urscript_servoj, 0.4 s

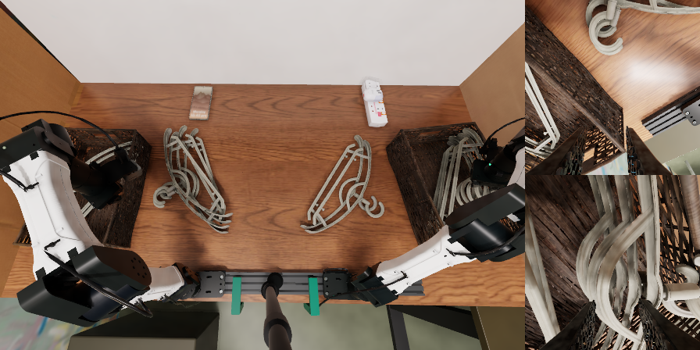R joints -46 126 114 -68 18 -26, 283 -622 127, -12 -34 -93, -35 -86 36, 31. L joints 35 93 91 -89 0 77, 222 408 215, -1 0 -100, -65 -76 0, 31. Camera 61 31 791, 36 1 -93, 1 -100 -1
servoj([-0.8016, 2.1989, 1.9936, -1.1920, 0.3215, -0.4527]) # right
rq_move(165) # right
servoj([0.6062, 1.6246, 1.5889, -1.5550, 0.0078, 1.3431]) # left
rq_move(167) # left

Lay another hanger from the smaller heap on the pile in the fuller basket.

servoj([-0.7751, 2.1718, 2.1055, -1.3573, 0.2915, -0.4132]) # right
rq_move(163) # right
rq_move(163) # left
